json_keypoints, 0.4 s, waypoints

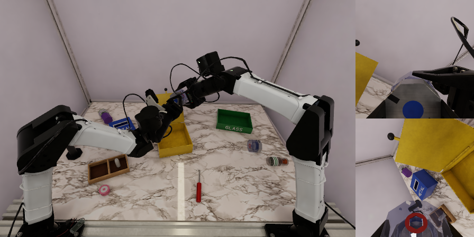R 421 -15 264, 45 65 -61, -42 -45 -79, 61. L 394 8 265, 92 -36 16, -34 -53 78, 58. Camera -163 4 643, 76 -1 -65, 0 -100 2
{"right": {"points": [366.7, -93.6, 337.6, 437.4, 3.0, 296.3, 403.6, -33.6, 232.4]}, "left": {"points": [283.6, 52.2, 246.2, 380.5, -12.2, 295.1, 407.0, 28.9, 234.7]}}

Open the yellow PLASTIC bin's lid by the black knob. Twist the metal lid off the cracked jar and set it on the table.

{"right": {"points": [366.1, -94.5, 338.1, 428.2, -6.8, 281.3, 411.9, -24.5, 249.8]}, "left": {"points": [276.6, 44.6, 262.0, 388.0, 2.1, 284.5, 393.3, 13.3, 250.4]}}
